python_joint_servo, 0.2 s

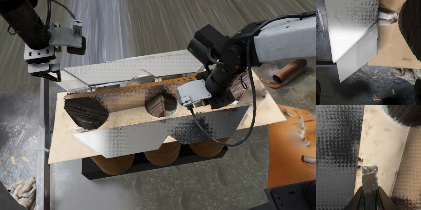R joints 34 100 63 -42 2 -67, 290 -122 55, 19 8 -98, 96 18 20, 14. L joints -5 115 106 -72 -1 83, 422 274 155, 18 0 -98, -98 -3 -18, 98. Camera -16 59 532, 55 -7 -83, -16 -99 -2
right.servo_j([0.599, 1.739, 1.105, -0.731, 0.043, -1.170])
right.gripper.move(0.014)
left.servo_j([-0.089, 2.001, 1.854, -1.248, -0.015, 1.455])
left.gripper.move(0.098)

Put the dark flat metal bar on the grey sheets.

right.servo_j([0.599, 1.722, 1.103, -0.738, 0.051, -1.169])
right.gripper.move(0.010)
